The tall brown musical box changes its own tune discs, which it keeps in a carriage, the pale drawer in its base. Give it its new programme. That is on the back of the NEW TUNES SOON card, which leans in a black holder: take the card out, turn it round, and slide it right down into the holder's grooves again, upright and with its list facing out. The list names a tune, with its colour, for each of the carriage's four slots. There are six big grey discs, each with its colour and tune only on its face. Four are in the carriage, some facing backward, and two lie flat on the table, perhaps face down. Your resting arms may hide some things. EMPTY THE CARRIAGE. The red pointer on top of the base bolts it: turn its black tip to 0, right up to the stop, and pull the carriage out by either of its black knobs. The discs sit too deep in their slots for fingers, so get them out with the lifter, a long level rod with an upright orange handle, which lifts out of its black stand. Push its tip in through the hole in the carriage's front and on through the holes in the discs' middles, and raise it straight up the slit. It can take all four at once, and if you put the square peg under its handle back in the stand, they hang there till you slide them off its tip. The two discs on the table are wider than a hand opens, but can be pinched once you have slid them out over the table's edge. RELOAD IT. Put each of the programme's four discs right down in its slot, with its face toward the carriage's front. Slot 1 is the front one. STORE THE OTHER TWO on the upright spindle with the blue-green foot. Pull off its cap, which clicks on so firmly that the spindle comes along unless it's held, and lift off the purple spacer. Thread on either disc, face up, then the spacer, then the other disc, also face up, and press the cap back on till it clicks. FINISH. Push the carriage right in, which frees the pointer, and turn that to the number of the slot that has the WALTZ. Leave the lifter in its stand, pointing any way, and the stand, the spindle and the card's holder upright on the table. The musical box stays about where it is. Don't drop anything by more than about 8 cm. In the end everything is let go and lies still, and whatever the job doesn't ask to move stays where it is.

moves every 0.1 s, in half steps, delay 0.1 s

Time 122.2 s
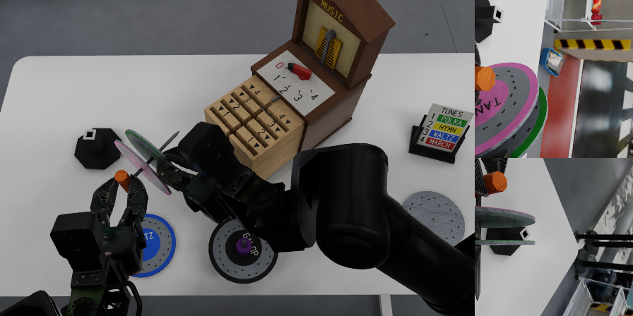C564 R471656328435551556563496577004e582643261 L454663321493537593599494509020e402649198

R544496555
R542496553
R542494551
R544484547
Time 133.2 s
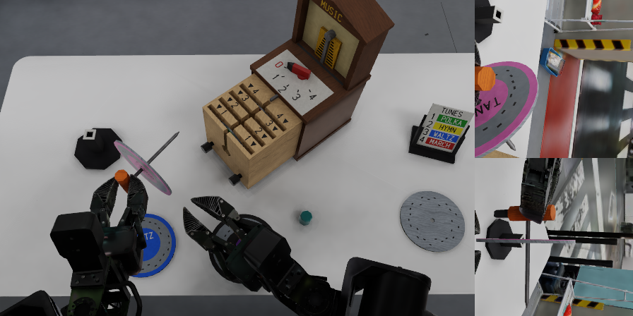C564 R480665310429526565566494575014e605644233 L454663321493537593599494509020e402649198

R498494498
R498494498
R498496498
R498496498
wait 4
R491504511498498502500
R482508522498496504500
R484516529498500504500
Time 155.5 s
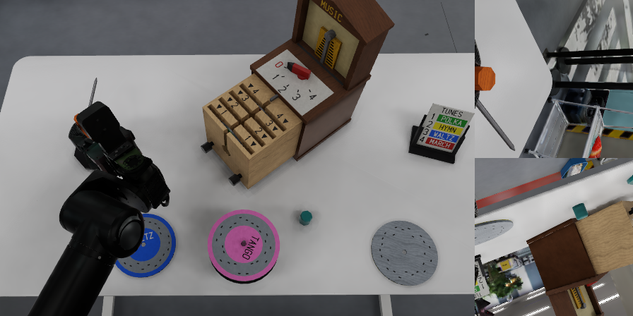C564 R575705265478500597534406508043e620624192 L421686362436539566572501569020e427658240

R504516500510474471500
R506516500510474471500
R508516501512474469500e502502506
R506516502512476473500e500502504
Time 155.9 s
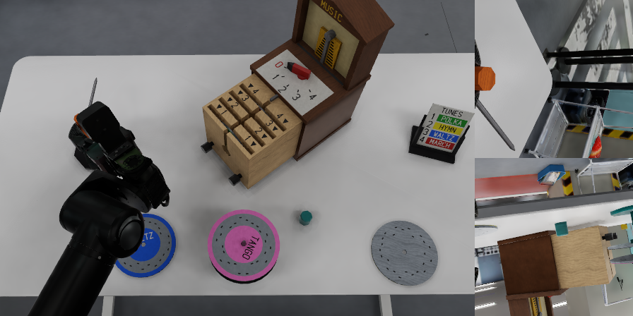C564 R574707265459498591514401505043e620625195 L421686362436539566572501569020e427658240

R510514503510480475500
R506516504505490486500
R506518504502498494500
R502520502
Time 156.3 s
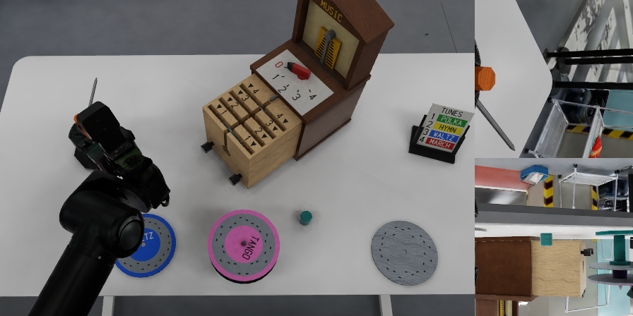C564 R574709265449499586501400500043e620626196 L421686362436539566572501569020e427658240

R502520502
R504514502
R504514502
R504516500
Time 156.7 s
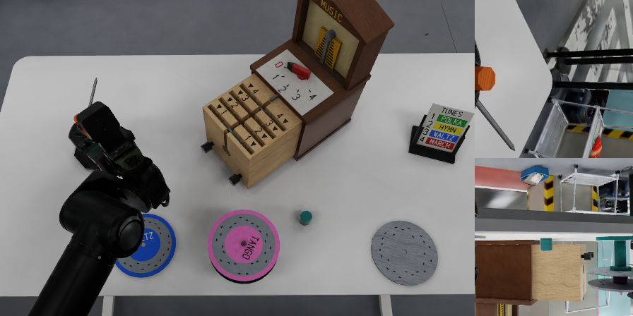C564 R574712266449499586501400499043e618628195 L421686362436539566572501569020e427658240

R504514500
R504508500e493504489
R504504498e495502488
R510504497
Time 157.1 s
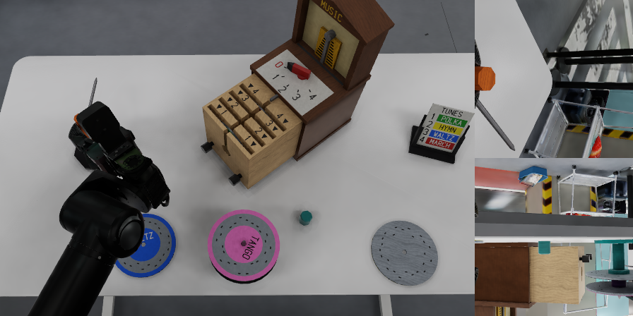C564 R573713266449499586501400499043e617630195 L421686362436539566572501569020e427658240

R508506497
R508504497
R504502500
hold
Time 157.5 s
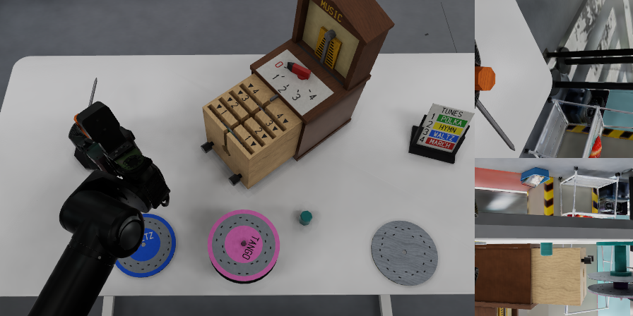C564 R574713266449499586501400500043e617630194 L421686362436539566572501569020e427658240

hold
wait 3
L500500500500500500525
L500500500500500500525
L502500500500500500522
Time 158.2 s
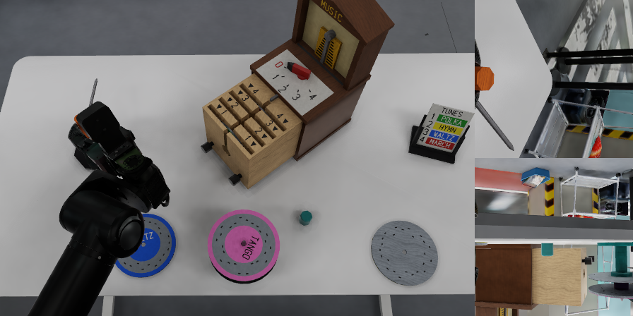C564 R574714266449500586501400500043e617630194 L421686362436539566572501569027e427658240

L502500502500500500511
L502500502
hold
hold
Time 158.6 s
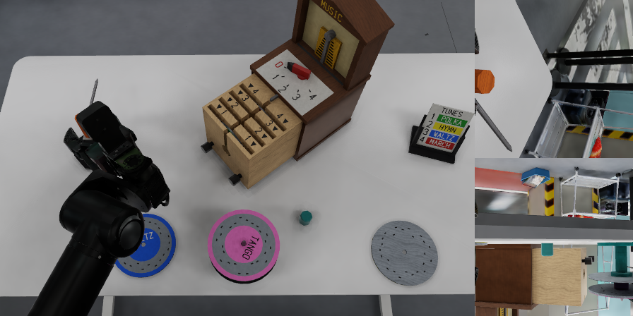C564 R574714266449500586501400500043e617629194 L421686362436539566572502569044e427658240

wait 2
R504472504491508509500 L517484483
R511444507481518520500 L532470467
R504432524478520524500 L540476453
R501440538478520524500 L538486445
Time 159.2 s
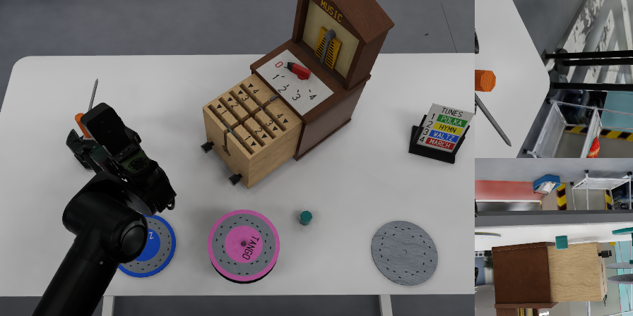C564 R577708268458504591508401508043e621623195 L425682358435538566572501570044e427659238

R498452552480520524500 L529504437
R496466556480518526500 L519516434e511516439
R497474562480520526500 L515528431e515516431
R497478564480520524500 L517534430
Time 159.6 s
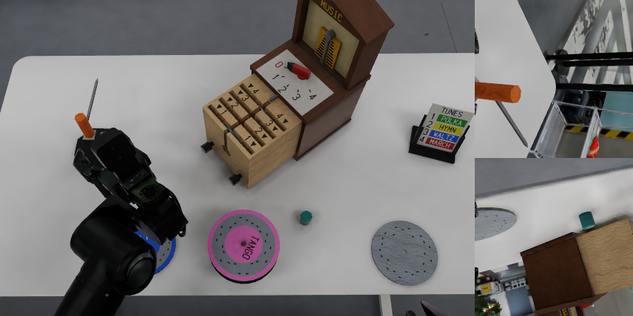C564 R580701278471513595527406521043e627613200 L430682346436538566572501569044e428661229

R495480565480520524500 L515536437
R495482565480520526500 L517538436
R493486567480518526500 L519540440e517506442
R491488569480518524500 L520540444e524504444
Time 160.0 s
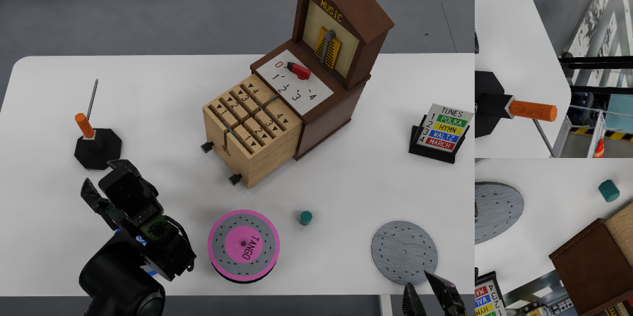C564 R582700290484526595545416530043e629609205 L433688334436538566572501569044e429663218

R491490569480520524500 L520540452
R489492567482520526500e496512498 L515536461
R491496561482520526500e493518491 L516534469492504495500
R492498555482522524500 L516532473485506491500
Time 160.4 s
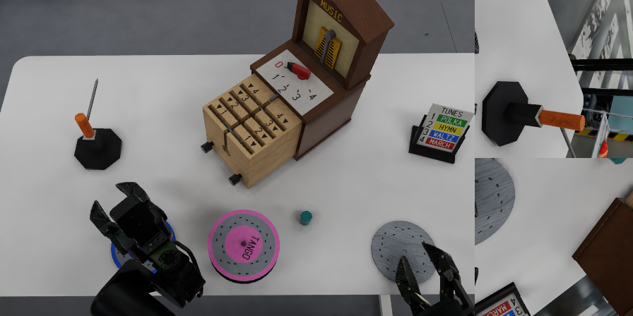C564 R583702303493539592563430535043e629609207 L437695326436540566572501569044e432663210

R488496549482522524500 L511522481481508485500
R486494545482520526500 L509520485476510482500
R487492539482520526500 L503514492476510482500
R489492535482520524500 L502512494476508482500e500500504
